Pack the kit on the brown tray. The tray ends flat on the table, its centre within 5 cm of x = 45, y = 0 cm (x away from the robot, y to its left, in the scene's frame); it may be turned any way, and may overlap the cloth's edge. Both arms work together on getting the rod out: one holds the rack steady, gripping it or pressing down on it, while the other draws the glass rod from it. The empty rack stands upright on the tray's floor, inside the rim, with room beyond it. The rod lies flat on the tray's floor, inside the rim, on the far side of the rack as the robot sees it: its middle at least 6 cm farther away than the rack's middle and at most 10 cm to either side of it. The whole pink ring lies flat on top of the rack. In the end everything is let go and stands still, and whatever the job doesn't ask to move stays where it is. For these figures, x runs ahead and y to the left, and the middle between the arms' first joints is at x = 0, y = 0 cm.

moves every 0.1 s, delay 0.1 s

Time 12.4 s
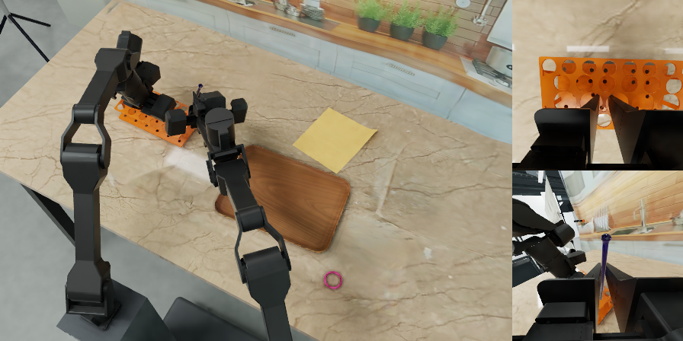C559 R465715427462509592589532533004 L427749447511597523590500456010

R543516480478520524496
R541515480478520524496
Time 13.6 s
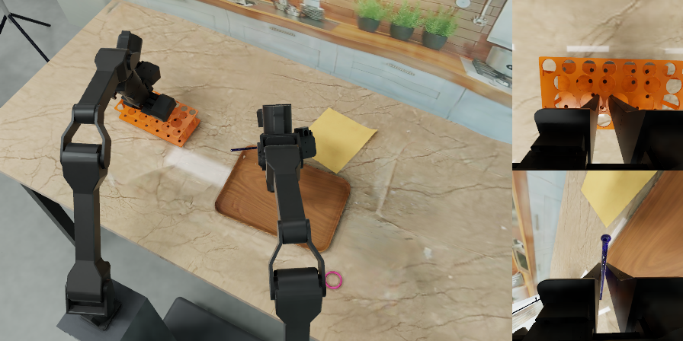C559 R510732406497578562504562422004 L427749447511597523590500456010

R533519481478520524496
R529527484481518521496
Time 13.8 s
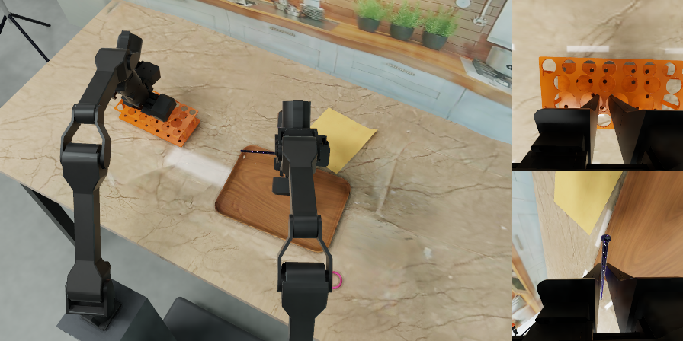C559 R515734403493584554488553416004 L427749447511597523590500456010

R526536485483516518496
R515537492490509511496
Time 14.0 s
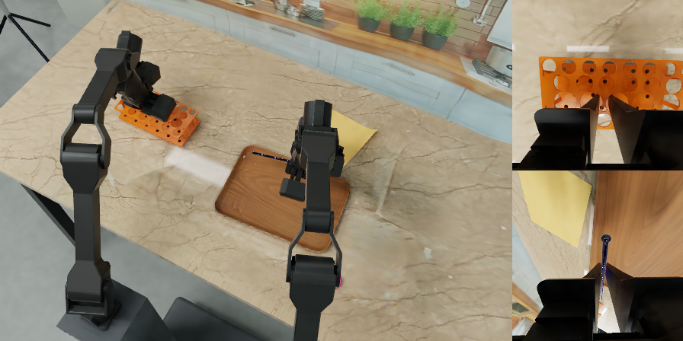C559 R523742400486590541467535412004 L427749447511597523590500456010

R507533497496504505496
R500523500
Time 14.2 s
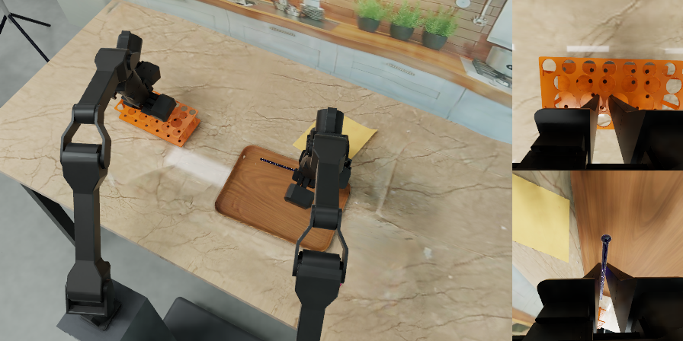C559 R524747399484591538463530412004 L427749447511597523590500456010

R501514500
R500506500
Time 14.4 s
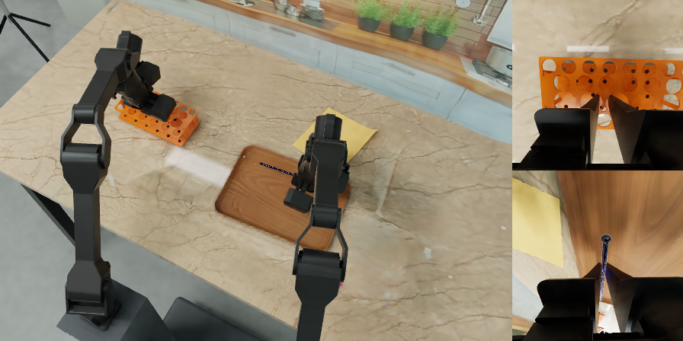C559 R524751399484591538463530412004 L427749447511597523590500456010

R500502500
hold
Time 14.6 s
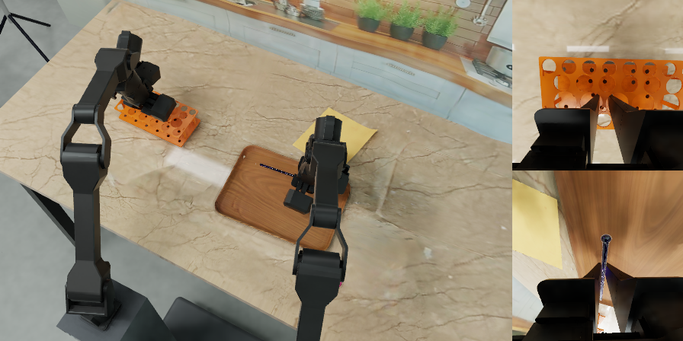C559 R524752399484591538463530412004 L427749447511597523590500456010

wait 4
R500500501500500500514
R500501501500500500511
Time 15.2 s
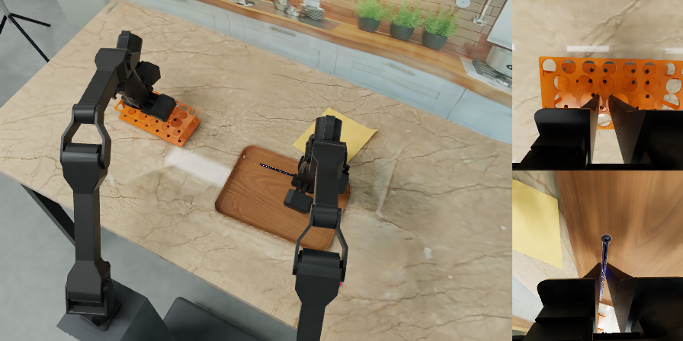C559 R524752399484591538463530412004 L427749447511597523590500456010

R500501500500500500510 L501491500
L501482500
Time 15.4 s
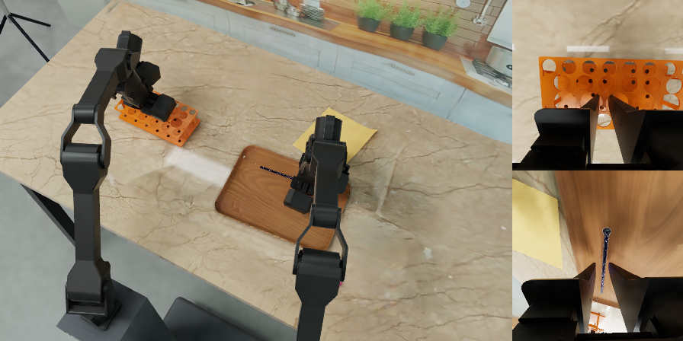C559 R524752399484591538463530412013 L427749447511597523590500456010

R502493497 L511472490
R503484494 L522465480
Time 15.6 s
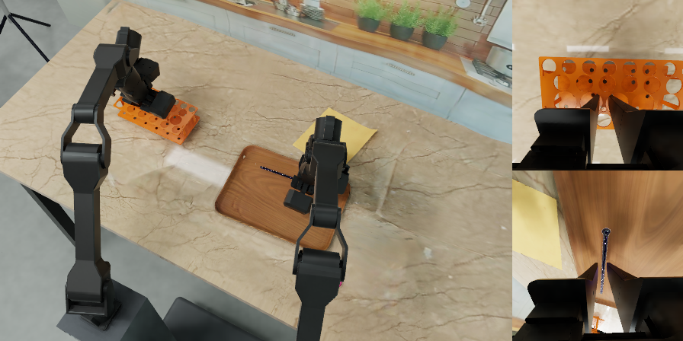C559 R524752399484591538463530412013 L428745446511597523590500456010

R506475483499496498500 L539478468500499499490
R508469475500492496500 L548493459
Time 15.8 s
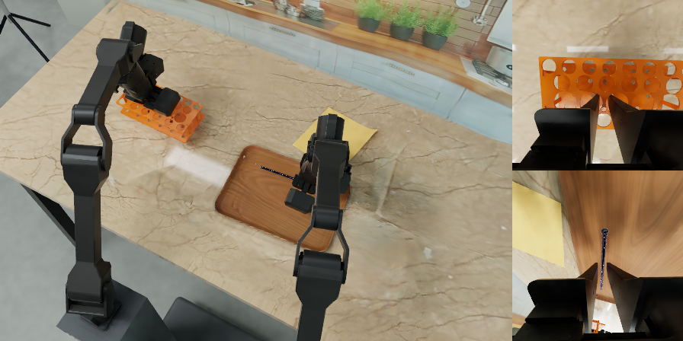C559 R525748397484591538463530412013 L433738442511597523590500456010

R510479461499480491510 L553502455499498500490
R509491451499471486510 L553501456
